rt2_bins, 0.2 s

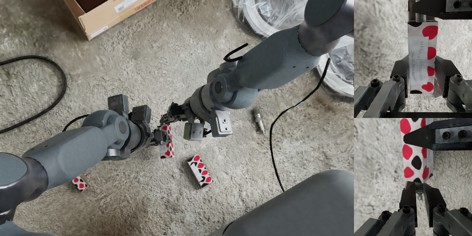R 368 -2 49, 18 55 -81, 31 75 58, 10. L 318 22 51, -16 -39 -91, -34 -84 42, 28. Camera 140 84 1476, 15 -8 -99, -48 -88 0

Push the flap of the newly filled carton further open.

0 128 128 128 128 128 128 193 127 128 128 128 128 128 197
